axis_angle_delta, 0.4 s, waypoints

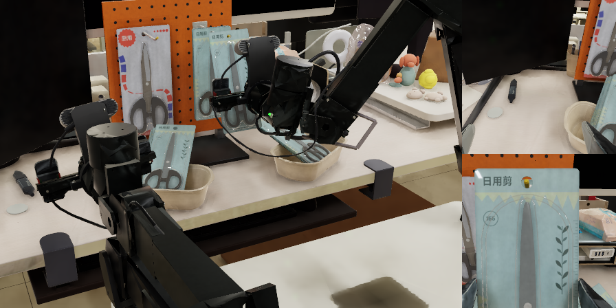R 345 -11 206, 100 -6 6, -6 -100 1, 79. L 246 304 155, 100 -1 -7, 0 -100 9, 89. Camera -582 487 517, 81 -42 -40, -46 -89 0

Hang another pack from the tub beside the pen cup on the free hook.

right position: 2.7 0.0 -0.9; rotation: -0.14 -0.86 0.49 1.1; gripper: 6.8
left position: 0.0 0.0 0.0
